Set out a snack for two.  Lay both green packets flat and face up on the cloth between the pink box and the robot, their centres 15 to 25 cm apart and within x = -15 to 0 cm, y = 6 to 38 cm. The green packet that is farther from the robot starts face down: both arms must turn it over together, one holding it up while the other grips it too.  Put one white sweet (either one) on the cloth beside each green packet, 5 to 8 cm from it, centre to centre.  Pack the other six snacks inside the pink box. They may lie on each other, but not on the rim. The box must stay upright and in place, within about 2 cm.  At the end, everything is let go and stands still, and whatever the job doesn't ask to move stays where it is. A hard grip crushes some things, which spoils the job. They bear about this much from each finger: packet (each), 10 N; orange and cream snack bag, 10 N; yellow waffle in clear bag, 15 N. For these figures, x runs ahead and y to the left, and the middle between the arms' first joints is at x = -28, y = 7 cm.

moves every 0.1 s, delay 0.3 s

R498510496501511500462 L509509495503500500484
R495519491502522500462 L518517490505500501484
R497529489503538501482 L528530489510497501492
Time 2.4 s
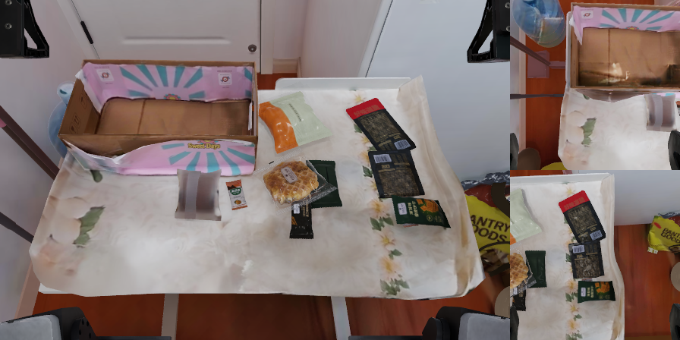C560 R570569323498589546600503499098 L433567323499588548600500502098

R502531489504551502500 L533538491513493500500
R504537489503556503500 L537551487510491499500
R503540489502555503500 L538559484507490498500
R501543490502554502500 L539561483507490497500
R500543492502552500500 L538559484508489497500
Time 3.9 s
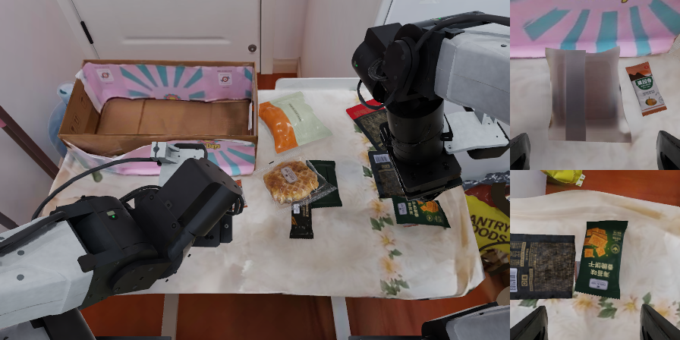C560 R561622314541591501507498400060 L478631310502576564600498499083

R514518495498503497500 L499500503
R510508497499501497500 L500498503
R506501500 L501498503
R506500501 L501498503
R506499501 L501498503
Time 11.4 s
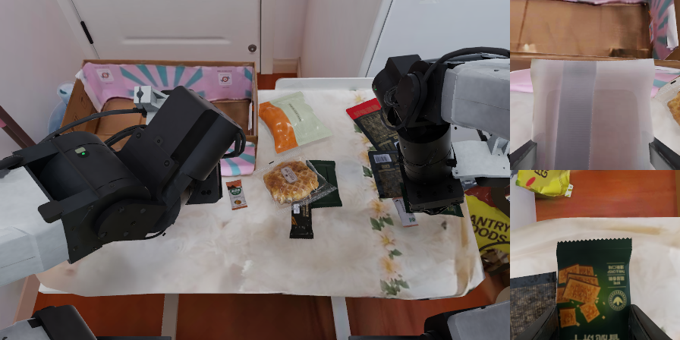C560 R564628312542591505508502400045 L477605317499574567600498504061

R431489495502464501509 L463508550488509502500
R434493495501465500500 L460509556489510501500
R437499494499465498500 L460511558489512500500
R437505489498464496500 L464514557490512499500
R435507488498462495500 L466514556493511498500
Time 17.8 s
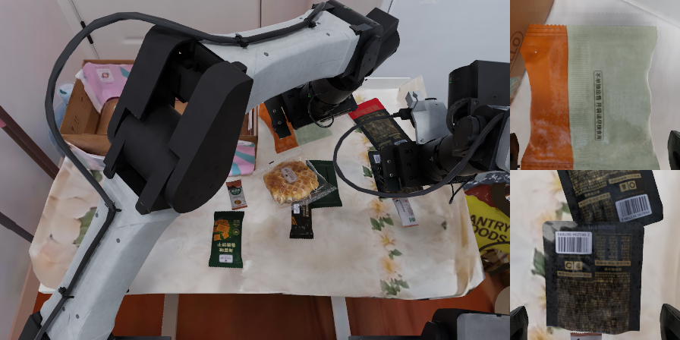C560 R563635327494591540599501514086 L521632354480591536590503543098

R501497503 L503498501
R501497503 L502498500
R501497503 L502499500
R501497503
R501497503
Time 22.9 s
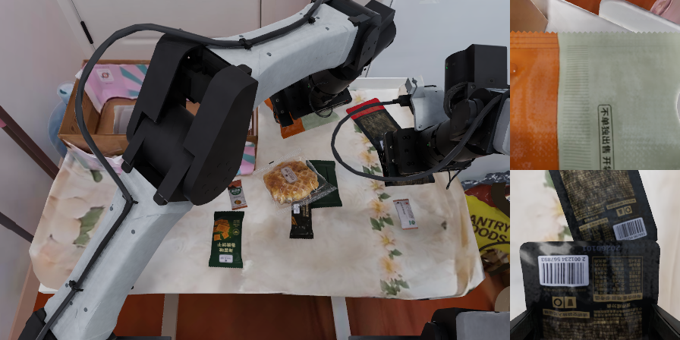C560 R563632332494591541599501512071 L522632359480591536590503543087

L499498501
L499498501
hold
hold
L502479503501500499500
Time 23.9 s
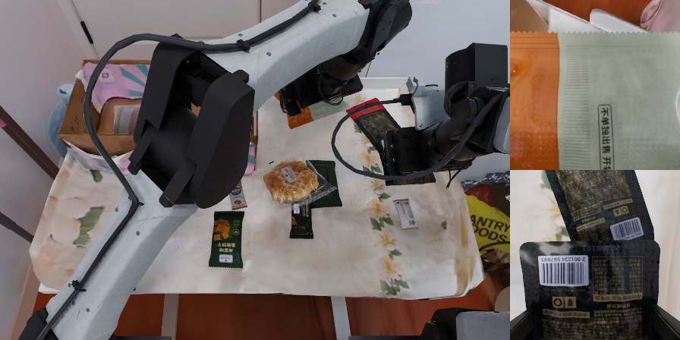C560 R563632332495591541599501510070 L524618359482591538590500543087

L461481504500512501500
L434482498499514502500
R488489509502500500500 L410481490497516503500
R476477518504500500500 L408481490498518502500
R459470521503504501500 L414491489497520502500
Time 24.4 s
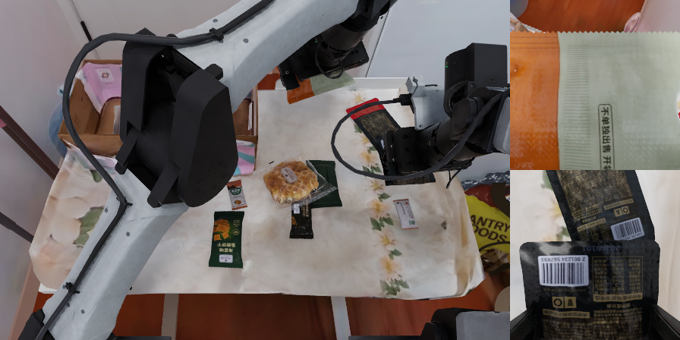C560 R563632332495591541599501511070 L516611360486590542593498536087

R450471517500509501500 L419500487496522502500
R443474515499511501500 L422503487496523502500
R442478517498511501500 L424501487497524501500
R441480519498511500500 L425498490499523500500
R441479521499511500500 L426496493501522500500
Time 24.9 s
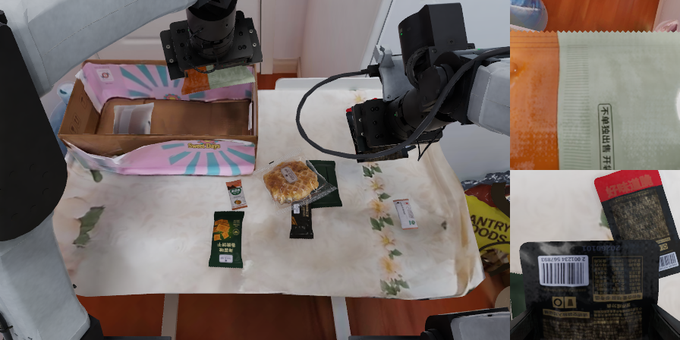C560 R544619338494590544599501513070 L476606358489590543597501523087

R439483522500510500500 L441507495502519499500
R438487523500510500500 L455518496503516499500
R436497524500509499500 L480541494499514498500
R434505524500508499500 L496556492496511497500
R436510526501507500500 L505559489494509497500
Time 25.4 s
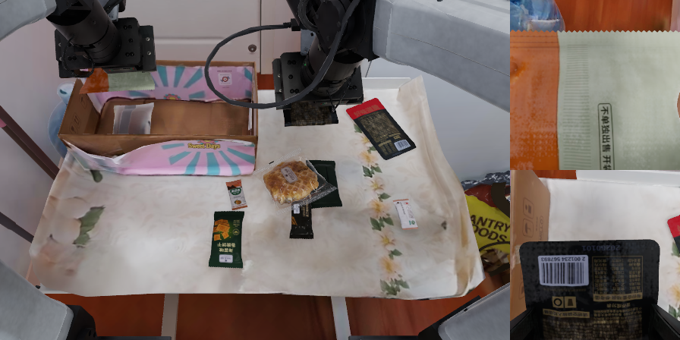C560 R514606346494590543600502509070 L443608358492589545599504510087

R439512527502506501500 L505560486493506496500
R459534520501506499500 L504548486494504496500
R476557511498506497500 L504536489496503496500
R488576505496506494500 L503522492498503496500
R493588502494505493500 L503514493498503496500
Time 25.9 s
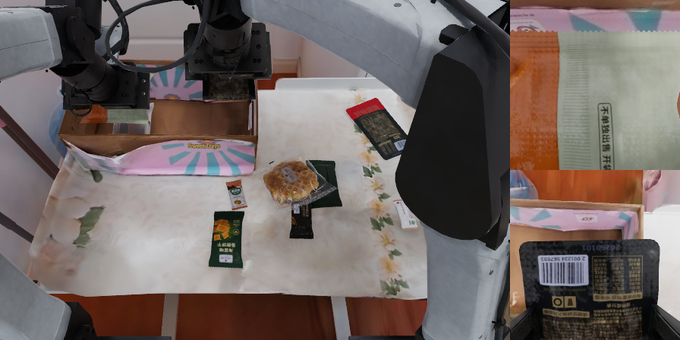C560 R486606355492588546600506506070 L442627356495591542600504503087

R501585496493504492500 L503509494498503496500
R508576492493502491500 L503507494499503497500
R512558492495502492500 L502508495499503497512
R511547493496502493500 L502508494499503497512
R511537494496501494500 L502507495499502497507
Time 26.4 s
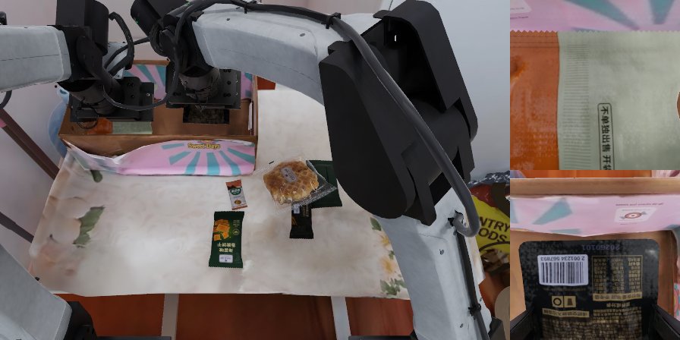C560 R479629357495590544600505501070 L442631356495591541600504503087

R510532494496501494500 L502506495499502497500
R511528494496501494500 L502506496499502497500
R510526494497501494500 L501506496499502497500
R510527494497501495516 L501506496
R510528494497501494516 L502505496
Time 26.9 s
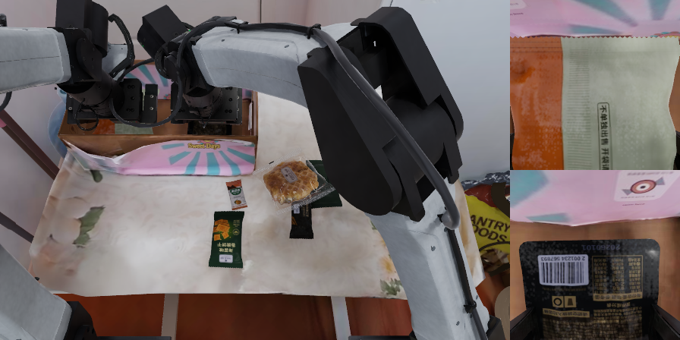C560 R480634357496590544600504501070 L442632355497591541600503502098

R509524495496501495508 L502503498
R506515497498500497500 L501501499
R504508498
R504506498
R503505499
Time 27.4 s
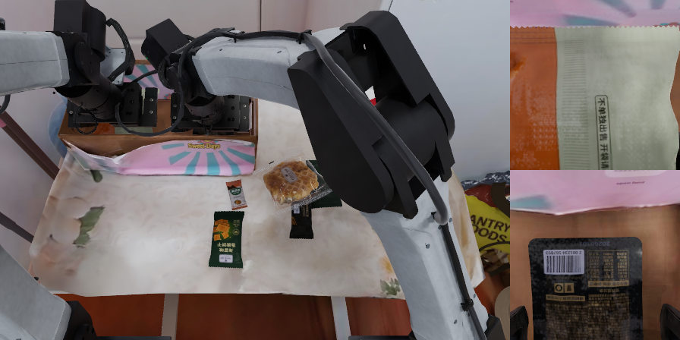C560 R481639356500591542600500500086 L443633354500592540600500500098

R503504499
R502503500
R502502500
hold
hold
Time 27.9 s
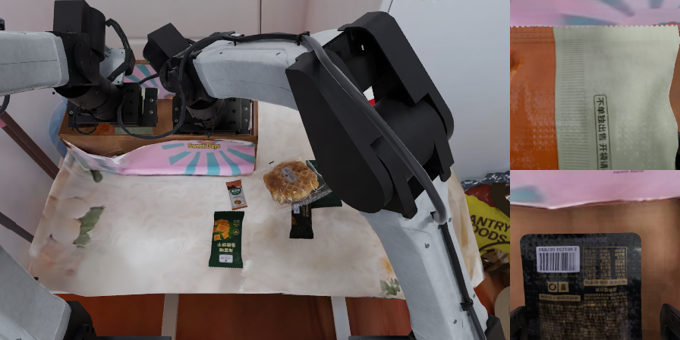C560 R482640355500591542600500500086 L443633354500592540600500500098

R496475505502500502500
R492449509505500504500
R494432507504500504500
R495421506505500504500
R494414507507499506500
R489409512510498510500
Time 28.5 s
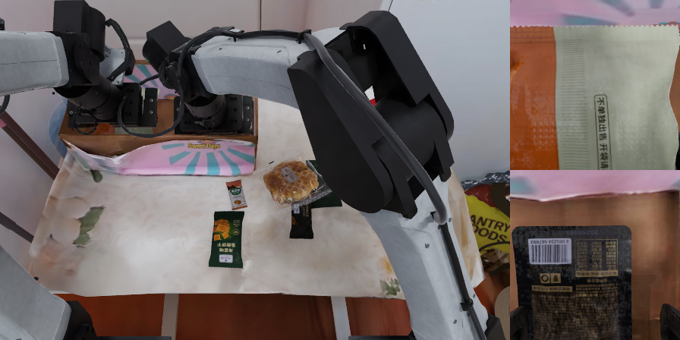C560 R483634354504592538600496500086 L443633354500592540600500500098

R502425510509495509500
R519445504506491506500
R545465498503488503500 L500476506504499501500
R567479496502486501500 L500451512507499501500
R578485494501484500500 L505437508507495501500
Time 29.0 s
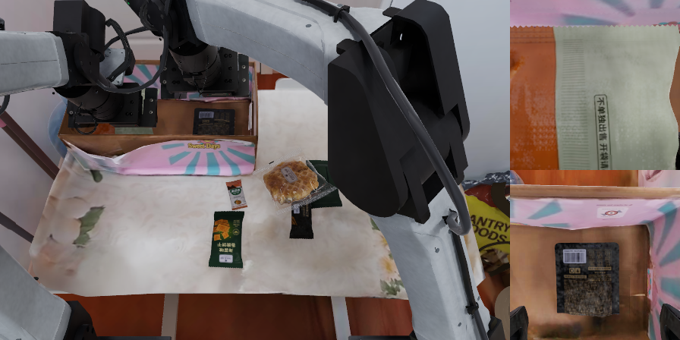C560 R483614356499590543600500503086 L443633354500592540600500500098

R576484493501482501500 L510426508511492500500
R571489492502480501500 L528444490508488501500
R568495492502479502500 L547465474504487501500
R568502491501478501500 L561466472506486500500
R567506491501478501500 L562460474510483498500
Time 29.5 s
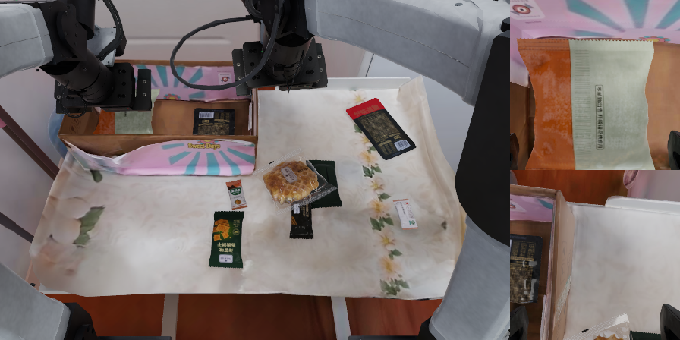C560 R519613355494590543599499516086 L448617351497591542600501505098

R565507491502478501500 L562470474509481499500
R563507492503478502500 L562482472507480500500
R559509496503481502500 L564486474508480499500
R556512499504483503500 L565486477510481498500
R534518504503486503500 L560492479510480498500
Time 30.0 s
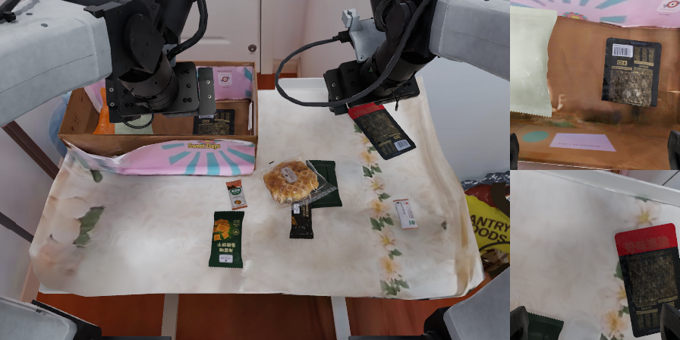C560 R552622351490592538595498530086 L477611337492590543599502514098

R515528505500488503500 L556497480510480498500
R496532505498490504500 L557505478510481498500
R489528505499492504500 L561509476510483498500
R490515504500495504500 L563511479510485496500
R492505501500496504500 L563510483510488495500
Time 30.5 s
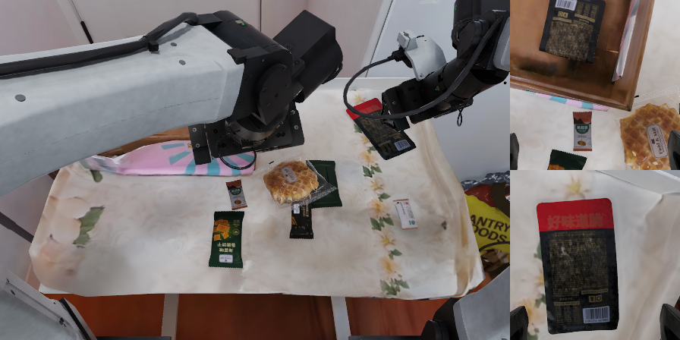C560 R566631353486592538592498539086 L501614326485588545596503527098

R492499501501497504500 L536518493508490498500
R492497501502497504500 L512527501506492501500
R493497501501497504500 L496526509504494503500
R493498500501497504500 L490525512503496504500
R494497500501497503500 L490515510503497504500
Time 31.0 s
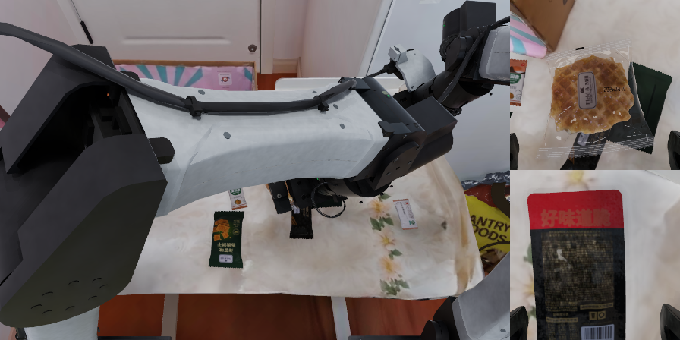C560 R566635354486592537592498540086 L521624318481586547593501536098

R496498500 L491506507503498503500
R498498500 L495500504503499503500
L497498503503500502500
L497497504503500502500
L497497504503500502500
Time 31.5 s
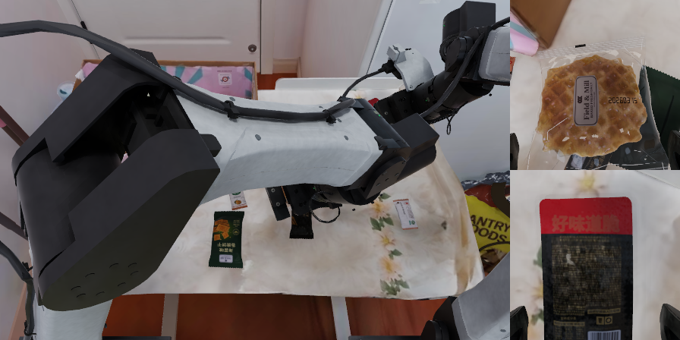C560 R564635354481591537590501543086 L519631320478586546592502539098

L497498503503500502500
L498498502
hold
hold
hold
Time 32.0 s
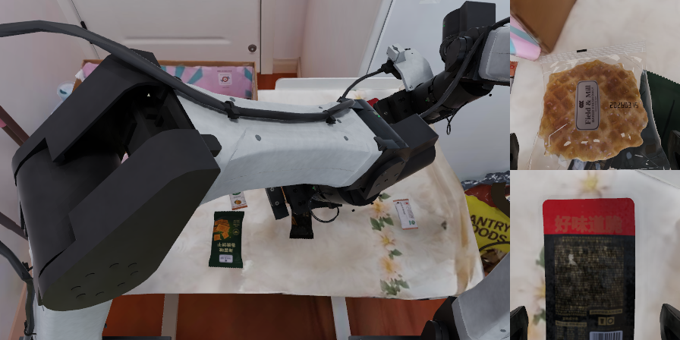C560 R564635354481591537590501543086 L518631321477584548592502539098

hold
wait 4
R496507502500501499500 L499508501500499500500
R492515503499501498500 L498516503
R491522506 L497523507
R491530504497502499500 L494526510
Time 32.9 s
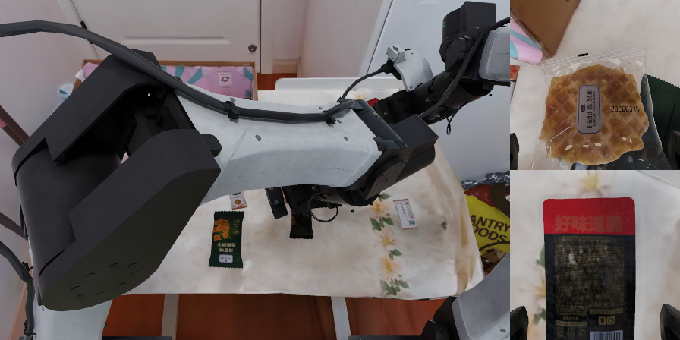C560 R564635354481591537590501543086 L518631321477584549592502539098

R494531501496502500500 L493524509497499501500
R494529499495503500500 L493521505495500501500
R498519498497502501500 L495512503497500501500
R501513498498501502500 L498506502499500501500
R502509498 L500503501
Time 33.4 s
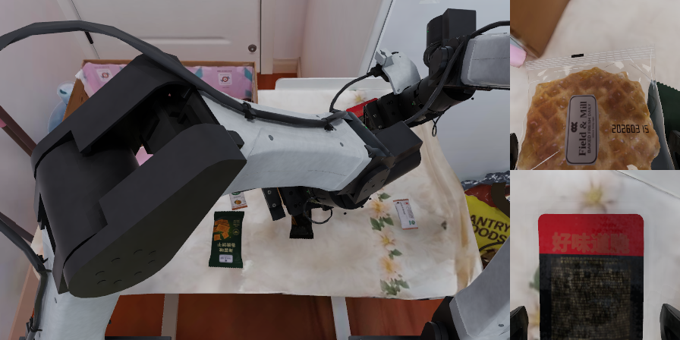C560 R561641358482591539590499544086 L517638324477584549591501541098

R500509498 L500503501
R500509498 L500503501
R500509498 L500503501
R500509498 L500503501
R500509498 L500503501
R500508498
R501506498
R501503498
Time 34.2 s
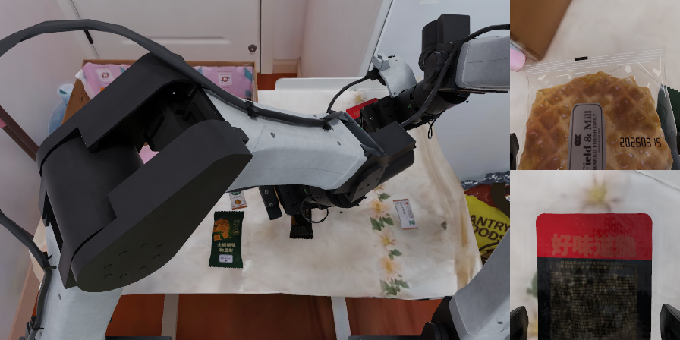C560 R560642358482591538590500544086 L516640324476584548591503541098

hold
hold
hold
hold
R500499500500500500483 L500499500500500500484
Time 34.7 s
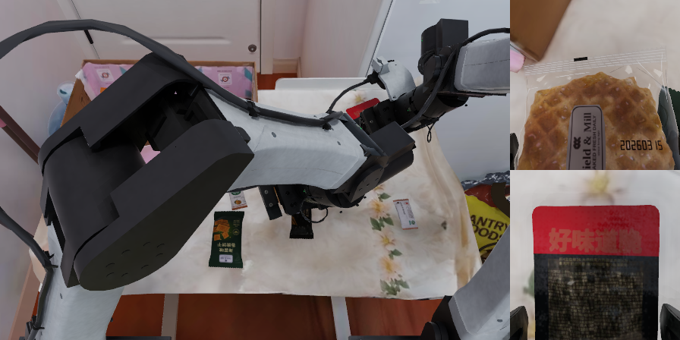C560 R561644357481591537590501544086 L516640325476584548591503541098

R500498500500500500483 L500498500500500500484
R500499500500500500492 L500499500500500500492
R500500501 L500500500
R501477508503500500500 L509487503501500498500
R502453515507500499500 L518475506502500496500
R501454510505500499500 L519469504502500497500
